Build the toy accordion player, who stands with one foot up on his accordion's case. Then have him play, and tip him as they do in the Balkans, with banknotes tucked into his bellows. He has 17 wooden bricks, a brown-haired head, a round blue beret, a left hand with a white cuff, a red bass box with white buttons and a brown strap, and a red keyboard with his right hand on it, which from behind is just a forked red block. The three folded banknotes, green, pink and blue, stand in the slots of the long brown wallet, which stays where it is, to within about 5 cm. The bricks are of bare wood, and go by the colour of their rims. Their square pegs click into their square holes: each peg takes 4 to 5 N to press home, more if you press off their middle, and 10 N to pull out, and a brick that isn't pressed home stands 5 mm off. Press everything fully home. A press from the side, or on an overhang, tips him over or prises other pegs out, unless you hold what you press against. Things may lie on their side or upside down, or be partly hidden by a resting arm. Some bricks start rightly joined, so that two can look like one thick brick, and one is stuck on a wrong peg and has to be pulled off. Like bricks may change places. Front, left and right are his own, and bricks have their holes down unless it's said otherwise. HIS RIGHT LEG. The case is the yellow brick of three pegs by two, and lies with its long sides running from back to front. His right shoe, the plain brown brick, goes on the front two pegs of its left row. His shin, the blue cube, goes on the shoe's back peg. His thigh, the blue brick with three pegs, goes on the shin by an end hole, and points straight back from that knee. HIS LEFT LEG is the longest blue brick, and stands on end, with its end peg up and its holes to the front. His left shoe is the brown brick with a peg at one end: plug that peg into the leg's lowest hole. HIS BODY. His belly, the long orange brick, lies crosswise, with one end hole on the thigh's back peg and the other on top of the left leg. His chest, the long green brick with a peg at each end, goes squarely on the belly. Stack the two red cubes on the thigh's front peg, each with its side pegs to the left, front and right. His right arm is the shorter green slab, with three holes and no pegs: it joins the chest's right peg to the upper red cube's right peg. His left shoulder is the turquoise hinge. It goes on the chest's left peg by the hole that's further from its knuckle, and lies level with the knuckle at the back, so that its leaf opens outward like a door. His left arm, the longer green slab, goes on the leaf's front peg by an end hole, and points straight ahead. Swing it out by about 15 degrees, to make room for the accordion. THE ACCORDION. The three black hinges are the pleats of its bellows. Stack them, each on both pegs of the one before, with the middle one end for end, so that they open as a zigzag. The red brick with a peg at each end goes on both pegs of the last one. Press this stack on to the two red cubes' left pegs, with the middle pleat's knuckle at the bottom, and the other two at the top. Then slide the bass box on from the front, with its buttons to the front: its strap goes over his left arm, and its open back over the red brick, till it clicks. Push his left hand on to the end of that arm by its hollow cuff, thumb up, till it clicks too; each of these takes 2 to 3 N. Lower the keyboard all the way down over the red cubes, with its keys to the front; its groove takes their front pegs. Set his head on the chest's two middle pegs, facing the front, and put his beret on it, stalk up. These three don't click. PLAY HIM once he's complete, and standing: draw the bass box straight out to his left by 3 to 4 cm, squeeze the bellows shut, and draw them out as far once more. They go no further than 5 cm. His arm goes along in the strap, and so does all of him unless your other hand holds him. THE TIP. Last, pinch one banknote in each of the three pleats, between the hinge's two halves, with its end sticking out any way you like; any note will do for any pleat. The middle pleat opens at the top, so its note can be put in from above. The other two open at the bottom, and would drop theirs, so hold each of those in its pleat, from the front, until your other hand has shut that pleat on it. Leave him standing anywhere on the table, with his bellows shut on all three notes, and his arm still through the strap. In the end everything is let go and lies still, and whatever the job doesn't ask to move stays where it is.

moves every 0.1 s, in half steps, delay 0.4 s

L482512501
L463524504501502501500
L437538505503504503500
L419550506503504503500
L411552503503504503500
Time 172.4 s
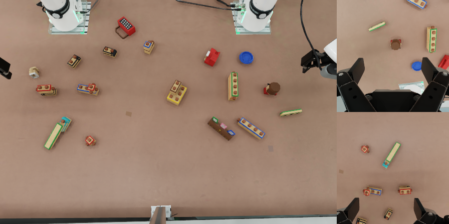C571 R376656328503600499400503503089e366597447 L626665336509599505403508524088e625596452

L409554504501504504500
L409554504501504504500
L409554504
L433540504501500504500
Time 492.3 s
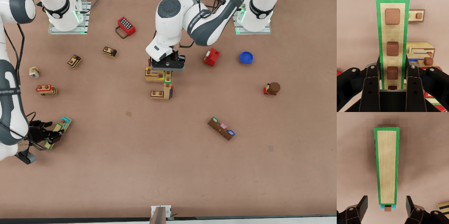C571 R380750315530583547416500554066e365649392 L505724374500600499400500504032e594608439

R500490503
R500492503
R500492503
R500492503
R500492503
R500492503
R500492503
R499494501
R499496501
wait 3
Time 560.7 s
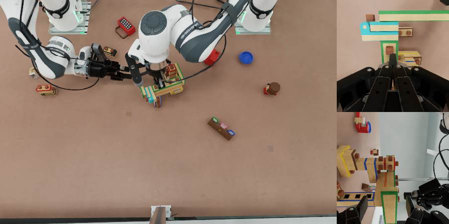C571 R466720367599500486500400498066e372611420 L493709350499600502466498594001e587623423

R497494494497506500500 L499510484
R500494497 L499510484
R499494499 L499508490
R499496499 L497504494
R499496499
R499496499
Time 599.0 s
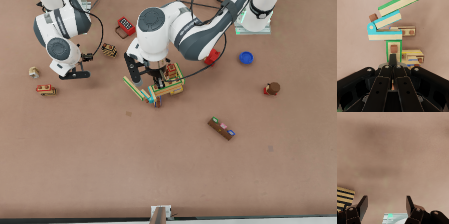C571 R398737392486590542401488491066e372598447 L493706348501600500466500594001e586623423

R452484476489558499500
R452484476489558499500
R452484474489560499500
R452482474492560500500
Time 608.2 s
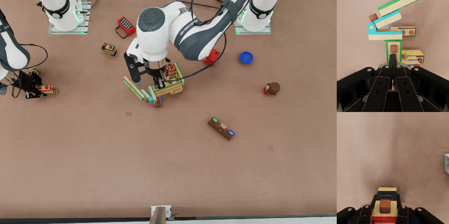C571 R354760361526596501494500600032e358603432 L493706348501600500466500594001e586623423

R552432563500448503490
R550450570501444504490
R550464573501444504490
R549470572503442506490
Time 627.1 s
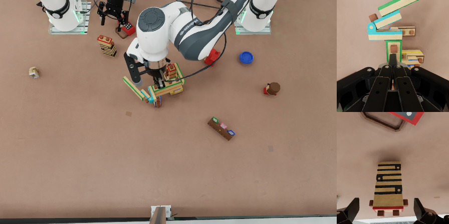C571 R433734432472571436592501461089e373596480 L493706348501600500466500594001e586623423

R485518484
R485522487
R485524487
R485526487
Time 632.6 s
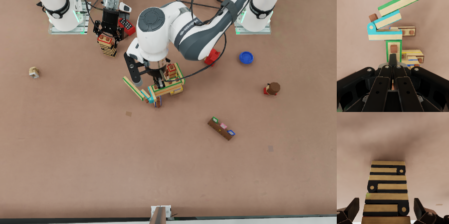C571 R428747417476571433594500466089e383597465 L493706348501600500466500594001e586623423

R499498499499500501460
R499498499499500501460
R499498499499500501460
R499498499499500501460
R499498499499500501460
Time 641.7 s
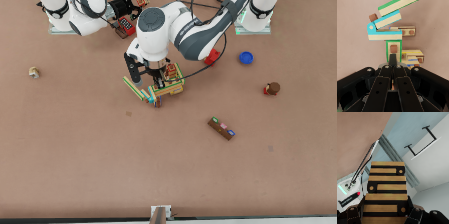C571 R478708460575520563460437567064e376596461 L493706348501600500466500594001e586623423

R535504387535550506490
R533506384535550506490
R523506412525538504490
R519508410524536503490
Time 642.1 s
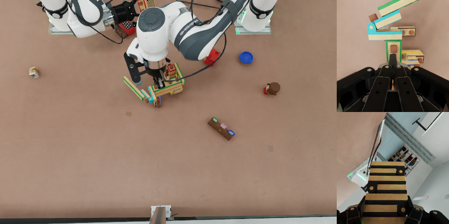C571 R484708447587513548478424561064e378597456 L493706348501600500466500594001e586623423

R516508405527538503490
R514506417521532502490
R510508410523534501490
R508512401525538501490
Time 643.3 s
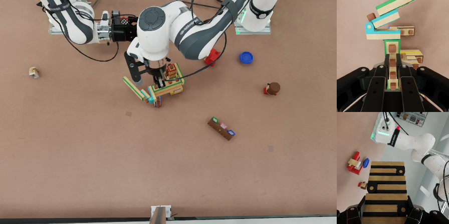C571 R489713412600504503503405532064e383601443 L494706350500600500466500594025e587621425

R482520400522534494490 L558480585501494501515
R481520399523534493490 L559480589500494500500
R478524396522534491490 L550498579
R478526393522534491490 L541512566499494501500
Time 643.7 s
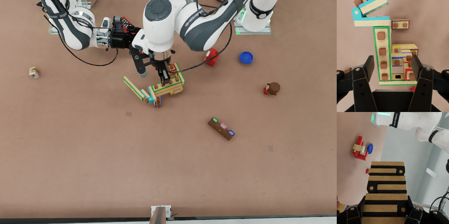C571 R488716400599503489505402520064e385603438 L499704358500600501466499594074e592614431

R477528391520534492490 L531528555499494501500
R483522416516526494490 L519526536500494503500
R491516419512522495490 L509530524500494503500
R498508423510518496490 L501528513500494503500
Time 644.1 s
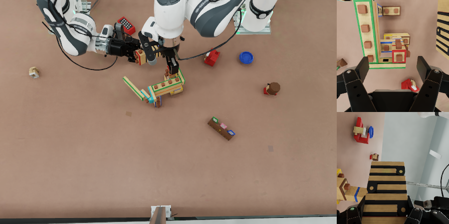C571 R485719387597501475504400509064e386606432 L506703369500600501466500594077e598606439

R501504424509516498490 L494526508500494503500
R500502441507512499490 L493518507501494501500
R504504448504510502490 L490516504501494501500
R507504454503508503490 L489514502501494501500
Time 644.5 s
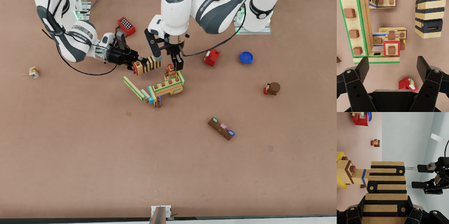C571 R484723376594500465501400502064e387610426 L510709373500600500466500594077e601604442

R506502456503508503490e493506490 L484514501500494503500
R506502459503506503490e492504488 L484516501
R503502465503506503490 L483514499
R503502470503504503490 L483510499
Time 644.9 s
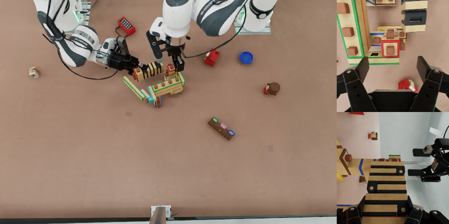C571 R485723369593499463499400501064e387612423 L511712374500600501466500594077e601604442

R504502475504504504490 L485506498
R507502478 L483504496
R508500476 L483502496
R505498482 L483502496
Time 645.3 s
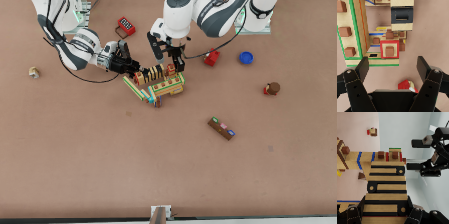C571 R486723364592499461499400501064e387613422 L511713374500600500466500594077e601604442

R504498486 L483502496
R500500492 L482502498
R500500494 L482502498
R499500496 L485504498
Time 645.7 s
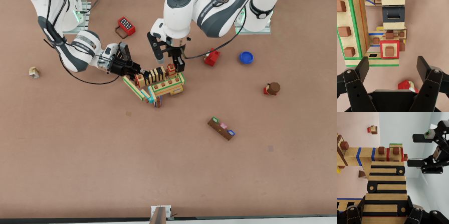C571 R487723362592499461499400500064e387614421 L511713374500600500466500594077e601604442

R500500494 L485504498
R500500494 L486504496
R500500494 L485504498
R500500494 L485504498
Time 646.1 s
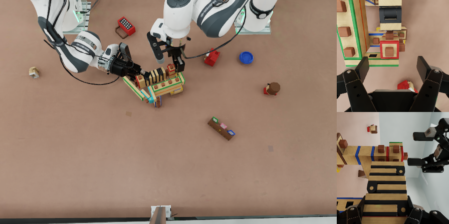C571 R487723361592499461499400500064e387614421 L511713374500600500465500594077e601604442

R500498494 L485502498
R499496496 L485502498
R497496494 L486502496
R496496496 L486502496
R496496496 L486502496
R497496497 L485502498
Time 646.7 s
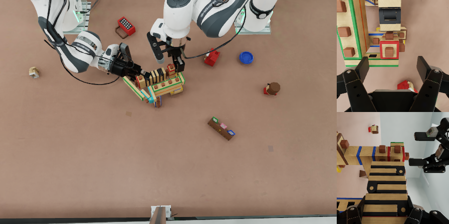C571 R487724361592501461500400499064e387614421 L511713374500600500465500594077e601604442

R497494497 L485502498
R497494497 L486502496
R496494498 L487502495
R496494498 L487502495
R496494498 L489502494
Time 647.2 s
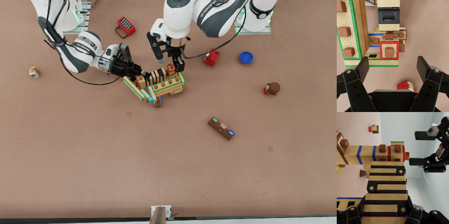C571 R487724361592501461501400499064e387614421 L510713374499600500464499593077e601604442

R497494500 L492500494
R497494500 L495500494
R497494500 L499498496
R497494500
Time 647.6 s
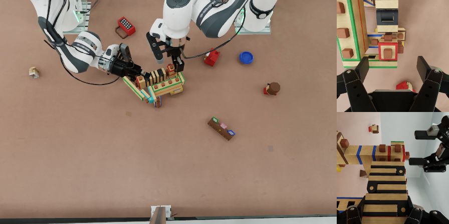C571 R487724361592501461501400499064e387614420 L510714374499600501463499593077e601604442

R496494498
R496494498 L503498500
R496494498 L503498500
R497494500 L504498499
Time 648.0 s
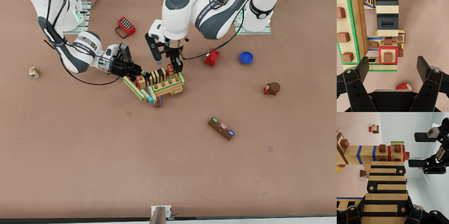C571 R487724361592501461501400499064e387614420 L509714374498600501463498593077e600605441

R497492500 L504498499
R497492500 L504498499
R497494500 L504510499
R497494500 L504522499
R497494500 L504522499
R497494500 L504526499
R497494500 L504526499
R499494501 L506524497
R499496501 L507524499497502497500
R498498504 L507524499
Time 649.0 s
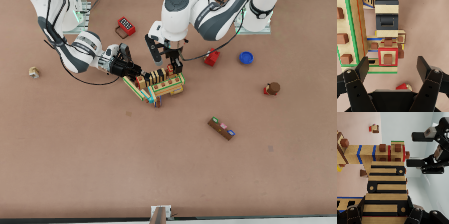C571 R487724361592501461501400499064e387614421 L508716374499600501463498593077e599606440

R498500504 L508520500
R498500504 L506518500
R498500504 L507516502
R498500504 L507512502
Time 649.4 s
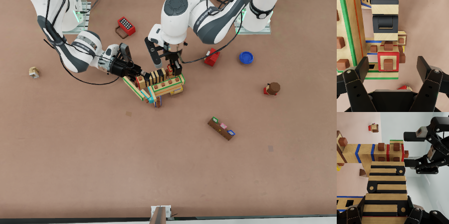C571 R487723360592501460501400499064e387614421 L508720373499600502464498593077e599607438

R498500504 L507508502
R498500504 L508506503
R498500504 L508504503
R497500506 L508504503
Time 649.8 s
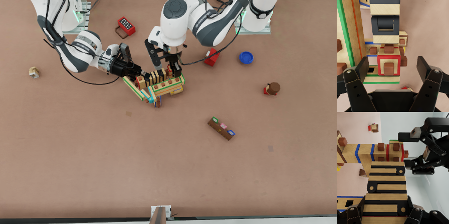C571 R487723360592501460501400499064e387614421 L508722373499600502464498593077e598607437

R497500506 L508504503
R496500504 L508504503
R497500503 L508504503
R497500503 L508502503
R497500503 L506498503
R497500503 L504494502
R497500503 L504492502
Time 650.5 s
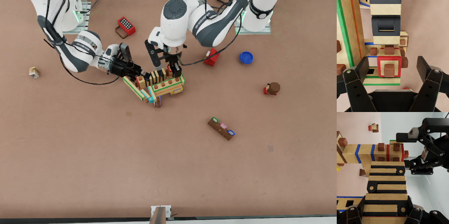C571 R487723360592501460501400499064e387614421 L508723373500600501464499593077e598607437

R497500503 L503492500
L503492500
L503492500
L503492500
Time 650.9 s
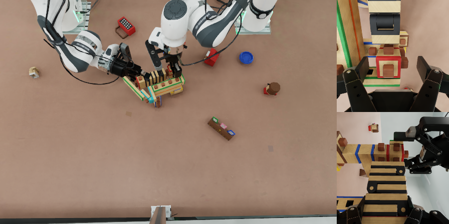C571 R487723360592501460501400499064e387614421 L509723373500600501464499593077e598607437

L503492500
L503492500
L504492502
L504494502
L504498502
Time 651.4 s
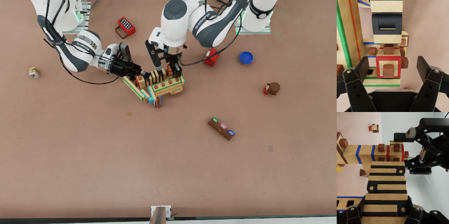C571 R487723361592502460501400499064e387614421 L509723373500600501464499593077e598607437

L506500503
L504502504
L504502504
L503502503
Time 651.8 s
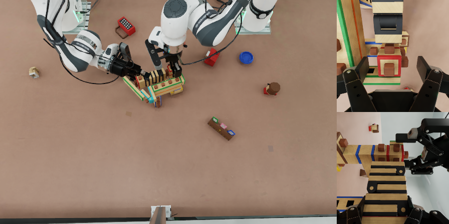C571 R487723361592502460501400499064e387613421 L509722373500600500464500593077e598607438

L503502503500500500460
L501500501500500500460
L501500501500500500460
L501500501500500500460
L501502501500500500460
L501502501500500500460
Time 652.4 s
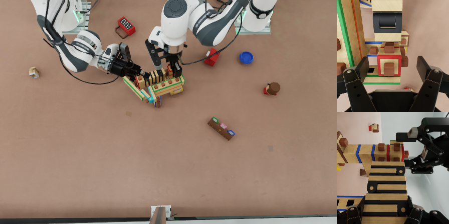C571 R487723361592502460501400499064e387613421 L509722373500600500464500593061e598607438

L501502501500500500460
R501500501499502499490 L501502501500500500460
R503500500499504499490
R504502502
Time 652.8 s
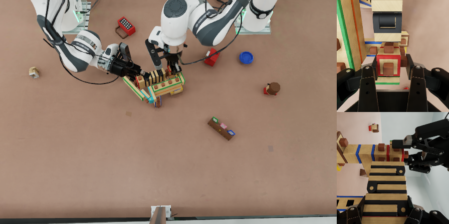C571 R487723361592501460501400499064e387613421 L509722373500600500464500593043e598607438

R507504505
R507504505
R508504503
R507504502
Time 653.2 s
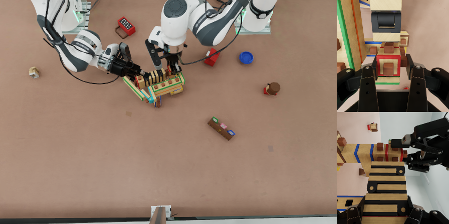C571 R487723360591501459500400498064e387613421 L509722373500600500464500593043e598607438

R504504502
R504504502
R503504500
R503504500
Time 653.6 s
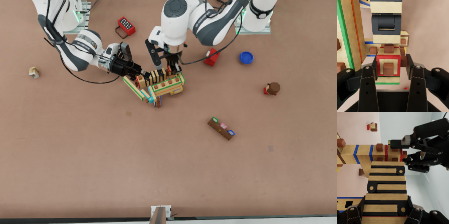C571 R487723361591501459500400498064e387613422 L509722373500600500464500593043e598607438

R503504500
R503504500
R503504500
R504504502
R504504502
R504504502
R504504502
R503504500
R503504500
R503504500
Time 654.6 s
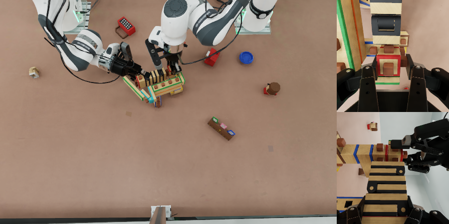C571 R487723361591501459500400499064e387613422 L509722373500600500464500593043e598607438

R501504499
R501504499
R501504499
R501504499
R501504499
R501504499
R501504499
R501504499
R500504497
R500504497
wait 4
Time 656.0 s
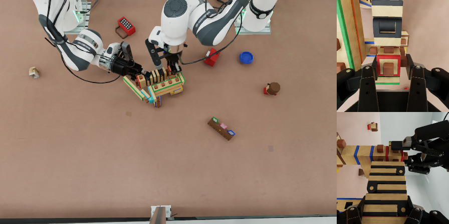C571 R488723361591501459500400499064e388614422 L509722373500600500464500593043e598607438

R502500496
R502500493500498500490
R502500493
R502500493
R502500493
R503500494
R502500496
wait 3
R501504501500496500490
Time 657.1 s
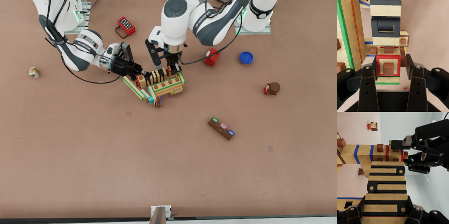C571 R488723361591500458500400500064e388614421 L509722373500600500464500593043e598607438

R503506503501494499490
R503506503501494499490
R501504501
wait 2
R501498504
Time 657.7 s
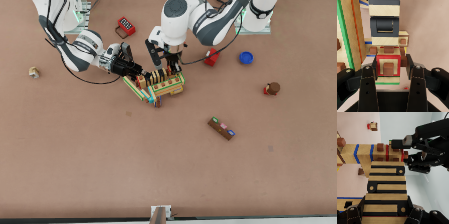C571 R488723360591500459500400500064e388614421 L509722373500600500464500593043e598607438

R501498504
hold
hold
hold
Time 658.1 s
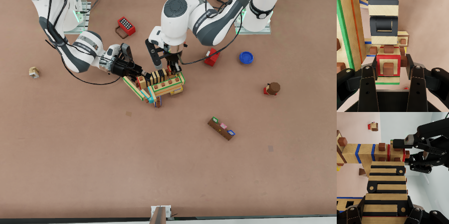C571 R488724360591500459500400500064e388615420 L509722373500600500464500593043e598607438

hold
hold
hold
hold
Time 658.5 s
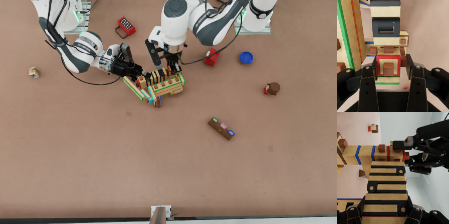C571 R488724361592500461500400499064e387615420 L509722373500600500464500593043e598607438

hold
hold
R500498503
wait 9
R504498504
R508498506
R511498506
R514498506
R514498506
R515498508
R515498508
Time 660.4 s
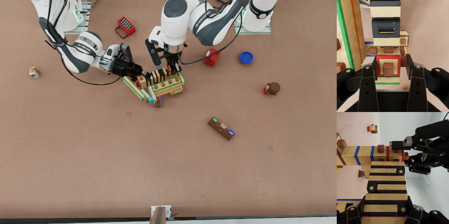C571 R489723361592500461499400499064e388615420 L509722373500600500464500593043e598607438

R515498508
R514498506
R514500506
R511500503
R506502500
R506502500
R506502500
R506502500
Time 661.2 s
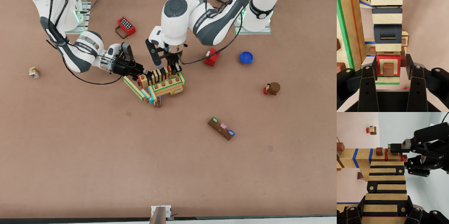C571 R490723362592499461499400499064e388615420 L509722373500600500464500593043e598607438

R506502500
R506502500
R515500508497500503490 L492500497
R525498515 L483498494500500503490
R530496521499496501490 L475496493500500506490
R534494526497494500490 L467494490498502507490
R537494529497492500490 L460492488498502510490
R544492533497490500490 L451490485497502511490
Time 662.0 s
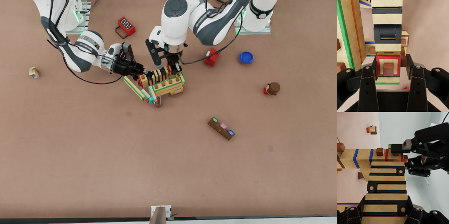C571 R490723362592500461499400499064e388615421 L509722373500600500464500593043e598607438

R542492535497490500490 L451490485497502511490
R544492536497488500490 L444488483495502513490
R548492541497488500490 L440488481496502514490
R552490542497488500490e504506496 L436486480495502515490
